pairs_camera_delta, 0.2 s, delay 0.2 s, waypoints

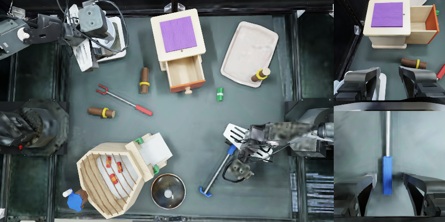R 233 118 675, -12 30 95, -84 -54 7, 42. L -155 -186 549, 59 -15 79, 26 97 -1, 33. Camera 702, -3 -9 -100

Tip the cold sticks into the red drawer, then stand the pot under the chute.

R: position x=+1 y=+0 z=+2 rotation rx=+0.2 ry=+0.4 rz=-0.1 grip=-1 | L: position x=-42 y=-39 z=+16 rotation rx=-2.0 ry=-0.8 rz=-1.4 grip=-1
